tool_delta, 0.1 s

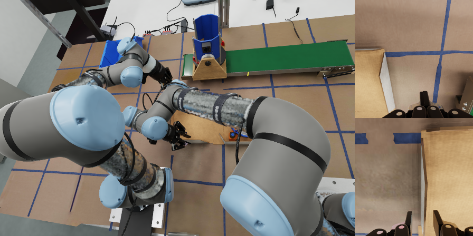R -129 806 264, 55 84 -4, 6 0 100, 30. L -184 743 534, 37 93 -3, 6 0 100, 0. Camera 859, -20 89 42, 98 22 0

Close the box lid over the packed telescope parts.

R499501506500500500501 L500500500500500500499
